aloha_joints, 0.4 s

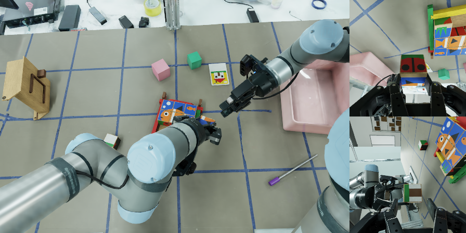R joints 77 -62 90 -48 -46 -75, 458 -150 208, -50 83 -23, 9 -22 -97, 59. L joints -125 -99 -123 -6 87 171, 417 -92 210, 51 -42 -75, 49 86 -15, 45. Camera 177 -20 801, 41 3 -91, -2 -100 -4
[-2.177, -1.727, -2.153, -0.111, 1.517, 2.982, 0.51, 1.341, -1.081, 1.579, -0.846, -0.803, -1.302, 0.68]

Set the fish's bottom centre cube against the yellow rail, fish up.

[-2.177, -1.727, -2.153, -0.111, 1.517, 2.982, 0.05, 1.328, -1.069, 1.555, -0.827, -0.815, -1.311, 0.68]
